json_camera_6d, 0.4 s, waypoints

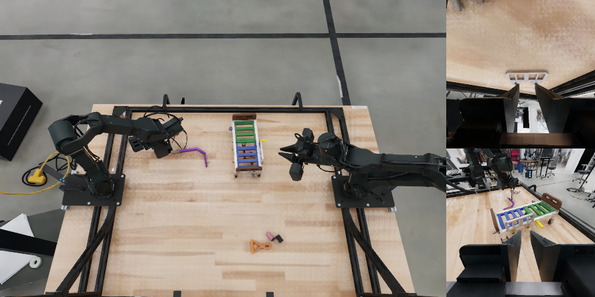R 213 12 984, -81 -11 57, 39 -83 40, 14. L -284 -60 1119, -26 -14 96, -90 40 -19, 27. Camera 1017, 0 -44 -90
{"right": {"position": [0.213, 0.012, 0.984], "rotation": [-0.430, -0.551, -0.716, 0.391, -0.828, 0.402], "gripper": 0.014}, "left": {"position": [-0.284, -0.060, 1.119], "rotation": [0.353, 0.908, 0.225, -0.899, 0.395, -0.188], "gripper": 0.027}}

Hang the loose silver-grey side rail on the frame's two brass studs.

{"right": {"position": [0.212, 0.010, 0.982], "rotation": [-0.428, -0.555, -0.713, 0.396, -0.824, 0.404], "gripper": 0.013}, "left": {"position": [-0.290, -0.059, 1.150], "rotation": [0.358, 0.906, 0.226, -0.895, 0.402, -0.191], "gripper": 0.019}}
